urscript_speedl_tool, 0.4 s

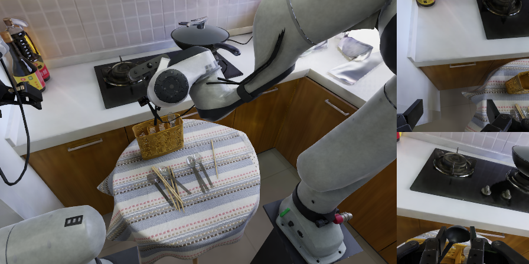R -148 489 640, -26 62 74, 86 -21 47, 37. L -452 379 431, -13 86 49, 95 -4 31, 87. Camera 791, 0 73 68, 100 0 0

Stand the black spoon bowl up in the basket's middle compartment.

speedl(in_tool([0.002, -0.001, 0.008, 0.00, 0.01, 0.03]), a=5) # right
rq_move(254) # right
speedl(in_tool([0.000, 0.000, 0.000, 0.00, 0.00, 0.00]), a=5) # left
rq_move(1) # left
